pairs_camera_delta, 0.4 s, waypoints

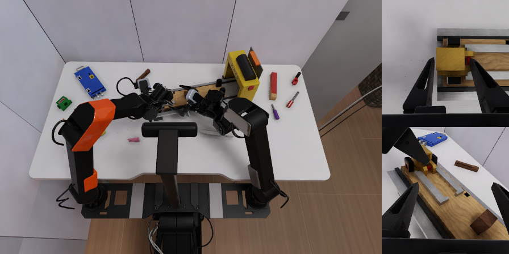R -61 -126 961, -88 -38 28, 44 -87 21, 97. L -171 -107 958, -16 -29 95, 97 -23 9, 47. Camera 896, 2 -46 -89

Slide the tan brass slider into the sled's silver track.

R: position x=+7 y=-2 z=-1 rotation rx=-2.0 ry=+1.1 rz=+2.9 | L: position x=+1 y=+3 z=-9 rotation rx=-0.3 ry=-0.7 rz=+0.3 grip=+2
